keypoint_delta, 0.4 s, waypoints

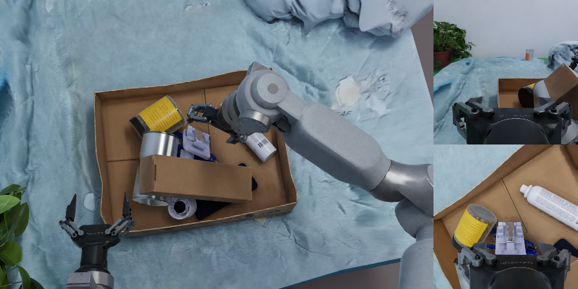R -20 1138 436, -34 93 13, 87 36 -33, 96. L -241 1086 279, -4 27 96, 100 -1 5, 102. Camera 1261, 0 94 33, 100 0 0

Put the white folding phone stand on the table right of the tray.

R491524506511505494489495506
